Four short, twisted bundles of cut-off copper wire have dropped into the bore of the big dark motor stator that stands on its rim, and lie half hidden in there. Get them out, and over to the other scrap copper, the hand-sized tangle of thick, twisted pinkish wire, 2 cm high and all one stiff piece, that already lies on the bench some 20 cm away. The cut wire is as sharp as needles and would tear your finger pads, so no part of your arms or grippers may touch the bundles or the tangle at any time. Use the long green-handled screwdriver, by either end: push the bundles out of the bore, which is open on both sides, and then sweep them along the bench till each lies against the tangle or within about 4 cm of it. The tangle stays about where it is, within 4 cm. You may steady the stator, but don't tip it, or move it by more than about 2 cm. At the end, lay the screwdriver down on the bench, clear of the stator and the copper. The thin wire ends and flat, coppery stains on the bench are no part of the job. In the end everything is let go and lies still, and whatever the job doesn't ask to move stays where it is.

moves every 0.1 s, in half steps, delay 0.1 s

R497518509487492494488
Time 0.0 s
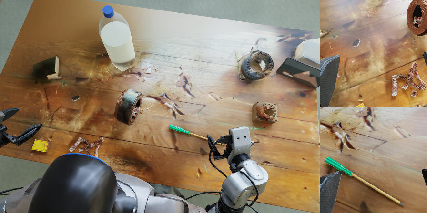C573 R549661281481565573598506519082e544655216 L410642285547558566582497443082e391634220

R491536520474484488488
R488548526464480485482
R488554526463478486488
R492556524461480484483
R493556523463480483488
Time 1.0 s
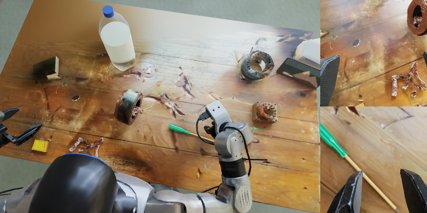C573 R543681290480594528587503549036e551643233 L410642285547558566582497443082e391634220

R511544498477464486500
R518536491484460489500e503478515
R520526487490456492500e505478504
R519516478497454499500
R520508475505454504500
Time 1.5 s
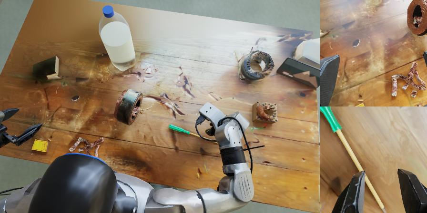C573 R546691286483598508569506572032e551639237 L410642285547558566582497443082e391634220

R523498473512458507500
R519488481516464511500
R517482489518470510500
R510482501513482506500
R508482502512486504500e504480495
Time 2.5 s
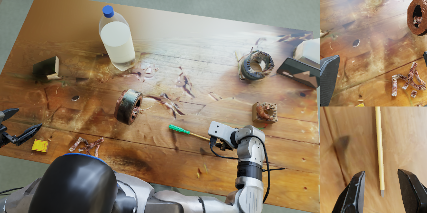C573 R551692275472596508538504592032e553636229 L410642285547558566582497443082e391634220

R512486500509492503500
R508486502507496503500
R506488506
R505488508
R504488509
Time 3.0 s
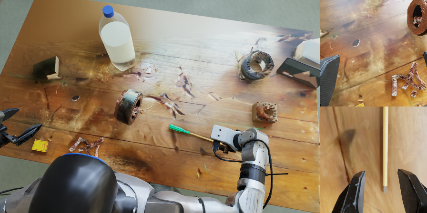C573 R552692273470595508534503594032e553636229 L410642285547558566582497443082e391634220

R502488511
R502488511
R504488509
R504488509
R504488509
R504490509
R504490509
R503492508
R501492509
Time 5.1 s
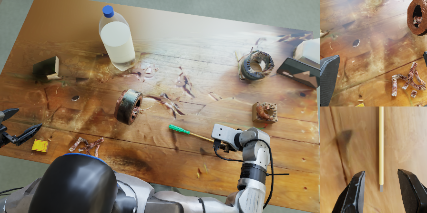C573 R553691275469595510534501594032e553636229 L410642285547558566582497443082e391634220

hold
R497512502
R495524503
R495528503
R496528498
R496526498
R494524499
R494524499
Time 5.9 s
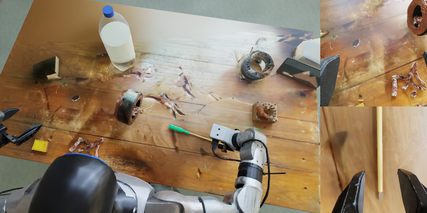C573 R552695275469595511535501594032e552638230 L410642285547558566582497443082e391634220

R497520499499496498500
R497520499
R498520497
R498518497e500498504
R498512497499498498468
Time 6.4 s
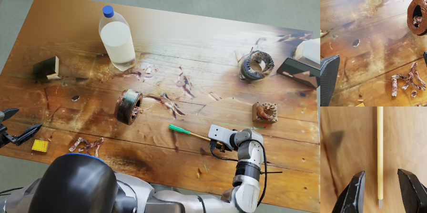C573 R551699276470595511534500594032e552640231 L410642285547558566582497443082e391634220

R497508495498500501468
R497506495498500501482
R498504497500500500495
R498504497500500500495
R498504497498500501495
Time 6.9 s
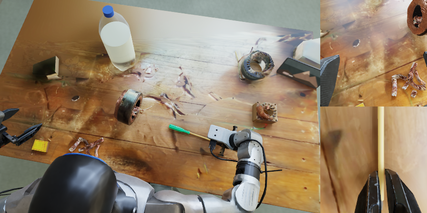C573 R552699276470595511534500594005e552639231 L410642285547558566582497443082e391634220

R498504497
R498504497
R495504496
R494504499
R494504499
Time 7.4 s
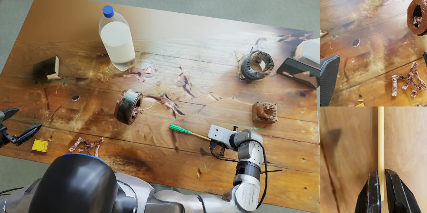C573 R552699276470595511535500594005e552639231 L410642285547558566582497443082e391634220

R496504498
R495506496
R495504496
R496504498
R493506497
R496504498
R496504498
R496506498
R485482503
R475458506500498500495
R449458516502500499495
R429474527503502498494
R434490523
R439490523502504499494
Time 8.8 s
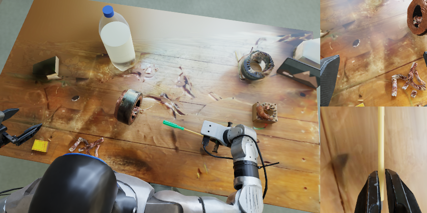C573 R544693279472595511535499594006e553635230 L410642285547558566582497443082e391634220

R443490522502504496494
R442492521
R460500512
R468500509
R472500511502502499494
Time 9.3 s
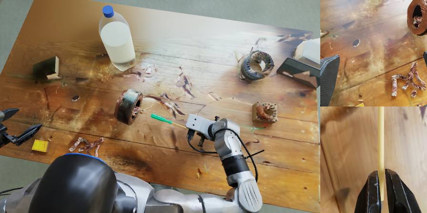C573 R533690283473595513537498593006e553635232 L410642285547558566582497443082e391634220

R470498512
R473500510
R477500508
R480500506
R483500506502498496494
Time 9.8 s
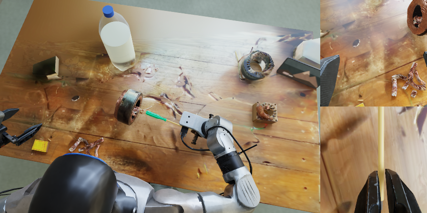C573 R528690285473595514538497592006e552636235 L410642285547558566582497443082e391634220

R483500506
R484500508
R485500507
R490502506
R493502504
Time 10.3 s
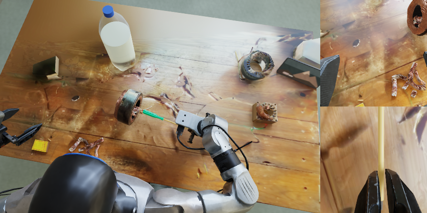C573 R526689286474596514538497592006e552636236 L410642285547558566582497443082e391634220

R495502503
R495500503
R495500503
R498502504
R498502504
R498502504
R496502505
R498502504
R498502504
R498500504
R498500504
R485504510
R476506515
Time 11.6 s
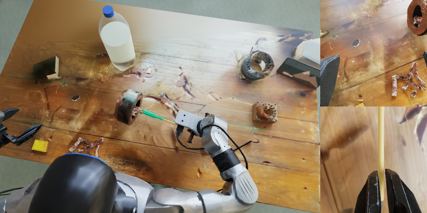C573 R525689286474596514538497592006e552637237 L410642285547558566582497443082e391634220

R478506514
R482506509
R482502509
R480502510
R482502509
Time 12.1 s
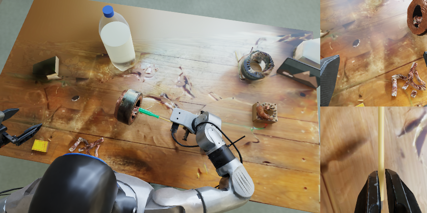C573 R521690288474596514538497592006e551639240 L410642285547558566582497443082e391634220

R484502508
R484500508
R484500508
R487500506
R492500505
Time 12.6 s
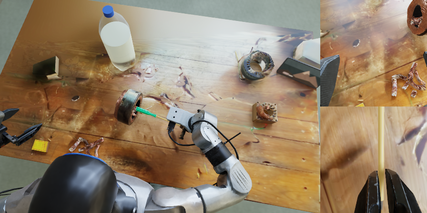C573 R519690289475596513538497592006e550640242 L410642285547558566582497443082e391634220

R493500504
R494500506
R494500506
R493500504
R494500506
R494500506
R493500504
R493500504
R493500504
R494500506
R493500504
R498498504
R498498504
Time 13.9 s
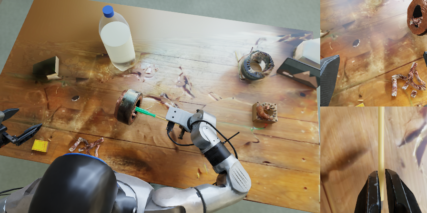C573 R518690289475596514538497592006e550640242 L410642285547558566582497443082e391634220

R498498504
R498498504
R498498504
R497500502
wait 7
R472500511
R443500522
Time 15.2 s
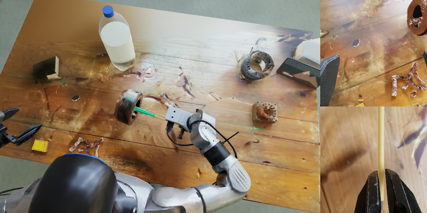C573 R517690290475596515537496593006e549640243 L410642285547558566582497443082e391634220

R441500523
R446504520498504497494
R442504521498504497494
R445504521
R478498510498506497494
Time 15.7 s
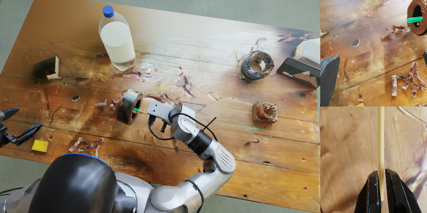C573 R501689296473595515535495593006e543644253 L410642285547558566582497443082e391634220

R503490501498506497494
R536488486
R558490475
R565494468
R554492470
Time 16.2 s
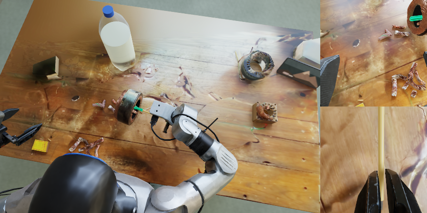C573 R508689294477596515539495592006e544643251 L410642285547558566582497443082e391634220

R548490474
R539490480
R531492485
R526494488
R519496493
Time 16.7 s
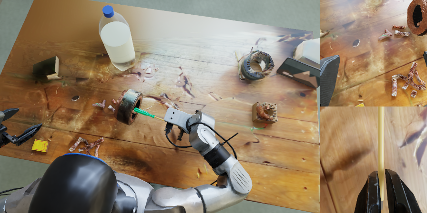C573 R518689288476596515537495593006e550639241 L410642285547558566582497443082e391634220

R513498491
R511500488
R512502485
R509500487
R507500488
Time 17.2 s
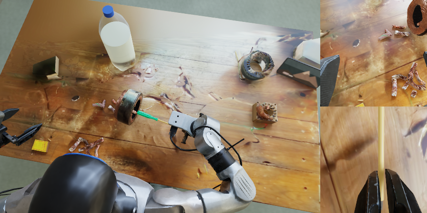C573 R521689285475596514537496593006e551638237 L410642285547558566582497443082e391634220

R507500488
R508500490
R506498494
R503498498
hold
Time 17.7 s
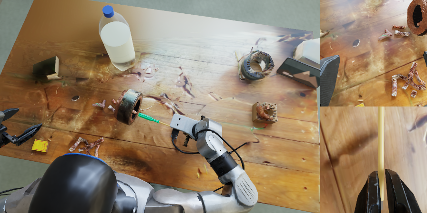C573 R522689284475596515537495593006e552637235 L410642285547558566582497443082e391634220

hold
hold
hold
hold
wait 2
R498504504
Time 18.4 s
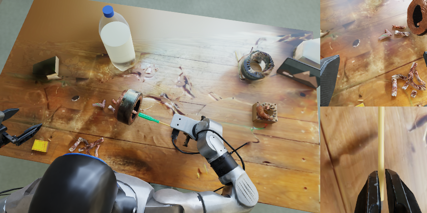C573 R522689283475596515538495593006e552638235 L410642285547558566582497443082e391634220

R493510507
R483510511
R478508510
R457504518
R438502521
R436504522
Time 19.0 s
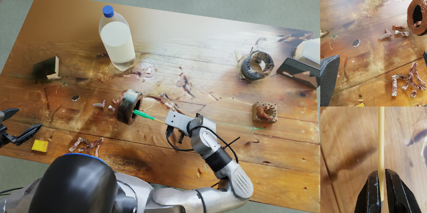C573 R515690287473595515538495593006e550640240 L410642285547558566582497443082e391634220

R449506516
R458506513
R466506510
R472504508
R477504508
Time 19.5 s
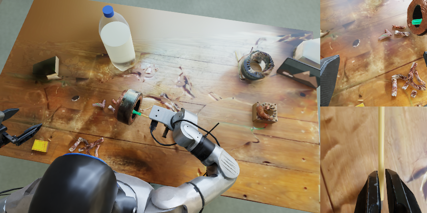C573 R504690291474595515538496593006e544644250 L410642285547558566582497443082e391634220

R484504508
R487502509
R488502508
R492502505
R498494504
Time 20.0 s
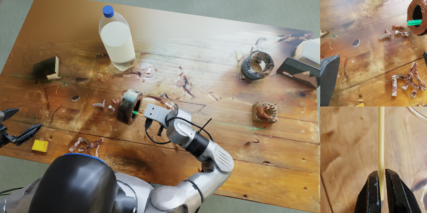C573 R500690292474596514538497593006e542645253 L410642285547558566582497443082e391634220

R501488502
R501490502
R498492501
R496494500
R497494502
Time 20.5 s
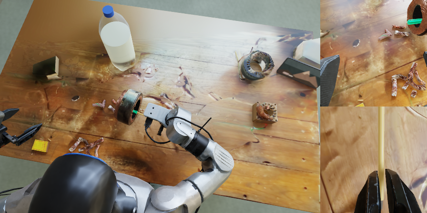C573 R501689292475596514538496592006e542645254 L410642285547558566582497443082e391634220

R497496502
R497496502
R497496502
R497496502
R495496503
R494496502
R496496500
R497496502
R495496503
R518492495
R540486488
R531488489
R520490490501494502494
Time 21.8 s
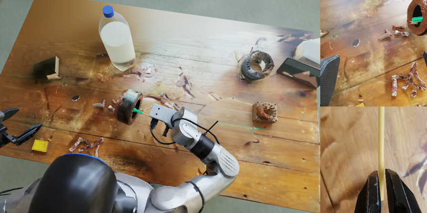C573 R507688291477596515540495592006e545643250 L410642285547558566582497443082e391634220

R522494490
R530496488
R521496491
R512496497
R511500498
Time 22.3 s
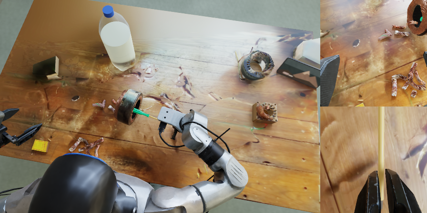C573 R513688289476596515538495592006e548641245 L410642285547558566582497443082e391634220

R511504498
R509506496
R509504499
R511504498
R511504498
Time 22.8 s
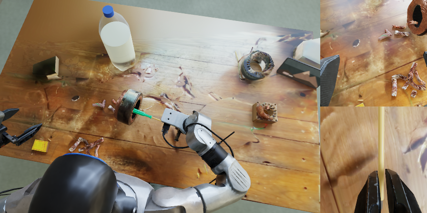C573 R515689288476596514538496592006e549640242 L410642285547558566582497443082e391634220

R507504500
hold
hold
hold
hold
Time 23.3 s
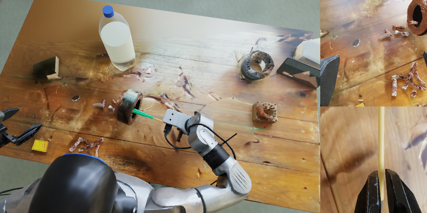C573 R516690287475596514538496593006e549640242 L410642285547558566582497443082e391634220

R495506503
R492512505
R464512514
R445506521
R445504518
R458506513
R464504511
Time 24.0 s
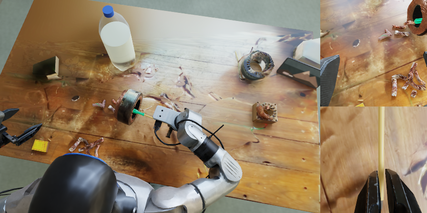C573 R507691291474595515537496593006e546644248 L410642285547558566582497443082e391634220

R466504510
R475504509
R479502509
R484502508
R484500508
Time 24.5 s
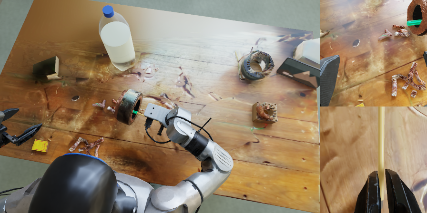C573 R500691293475596514538497593006e541646254 L410642285547558566582497443082e391634220

R490500506
R496492505
R501484502
R498486501
R497490499
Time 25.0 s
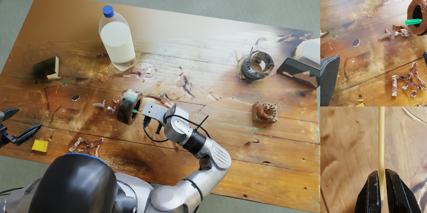C573 R500690294476596514538496592006e540645255 L410642285547558566582497443082e391634220

R496494500
R494494502
R495496503
R495496503
R496496500
R496496500
R496496500
R496496500
R496496500
R497496502
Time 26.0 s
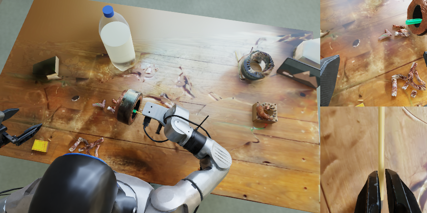C573 R500690293476596514538496592006e541645255 L410642285547558566582497443082e391634220

R497498502
hold
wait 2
R519496493 L515508519510510505491
R541492486 L528516537522520512491
R552488481 L539524549530526517487
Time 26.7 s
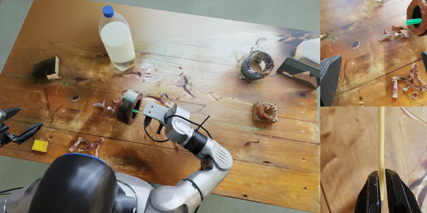C573 R502689293477596514538495592006e542644254 L411643287549556567580500441077e391635221

R549486480 L540528551530526517491
R549484480 L542528551530528517488
R550484482 L544526550531528518492
R549482483 L546524549532526520490
R549482483 L547522548530526521493
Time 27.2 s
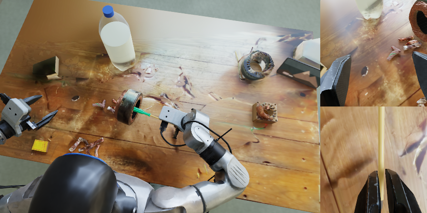C573 R515686289477596514538495592006e549639244 L420648299556547568566524429058e391642225

R549476483501502502494 L551520546531528523492
R544470484500504504494 L551518543531528525495
R536460486500506507494 L552518540531526525495
R527456487501508509494 L555516538529526527500
R512444492501512513494 L558512534530524528500
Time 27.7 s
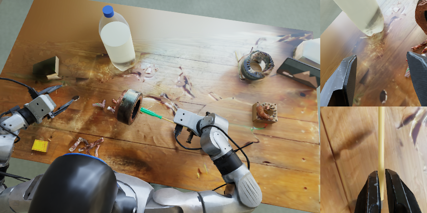C573 R525680285475596515540496591006e552633236 L430652309562542567546549426047e390643233

R500436496500516514494 L558510532530524528500
R485436507500516514494 L559508529528522529500
R480442513499516513494 L561506528527520530500
R475454523498514511494 L561506525528518532500
R471464528495514510494 L561506520526518533500
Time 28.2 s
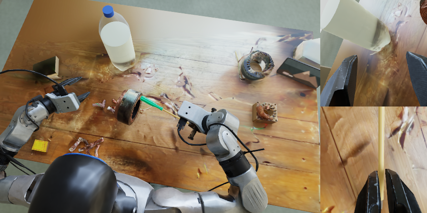C573 R523666287468593520548498587006e553628236 L443653317563542565521572434046e390638245

R467478533493512507494 L560506516524516534500
R469490537492512503494 L559510514522514534500
R473498543493510500494 L557516511519510538500
R474502548494510499494 L559516510520510539500
R477504546494510499494 L551508510520508539500
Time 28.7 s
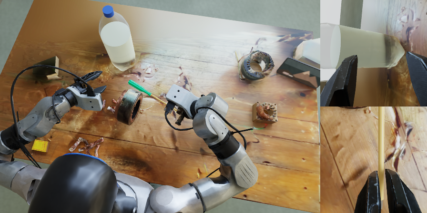C573 R512660296464591520551502586006e549627249 L458652321562544565494585448046e395636259

R481506541496508498494 L541502509520506535500
R487506535496508498494 L534496509518504529500
R495504522498506497494 L520492506515502516500
R499504520 L518488505513502513500
R497502518 L519484504514502510500
